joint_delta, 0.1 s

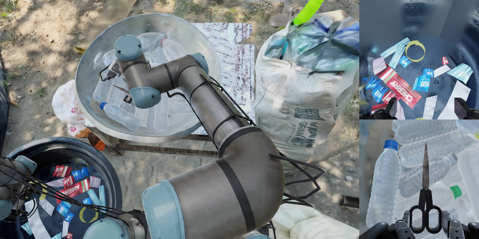R joints 117 -67 95 -121 -86 139, 491 211 646, 3 9 -100, 93 -36 -1, 52. L joints 156 -43 115 -150 -91 -6, 79 694 326, -7 -20 -98, -95 31 0, 87. Camera 71 -15 1498, 37 7 -93, 10 -99 -4

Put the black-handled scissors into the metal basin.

R510538503457500511460 L500500500500500500501
